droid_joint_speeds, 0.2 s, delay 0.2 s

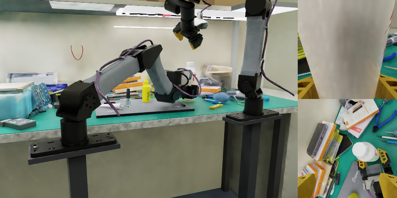R joints 27 88 93 -72 38 100, 338 -253 283, 55 -42 -72, -83 -26 -49, 78. L joints -59 159 108 50 -2 2, 371 -292 62, 54 -84 -1, -84 -54 -4, 58. Camera -582 382 238, 89 -42 -19, -43 -90 -1

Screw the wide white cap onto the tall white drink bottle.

[-0.13, 0.15, 0.05, -0.06, -0.14, -0.64, 0.24, 0.00, 0.00, 0.00, 0.00, 0.01, -0.02, 0.49]
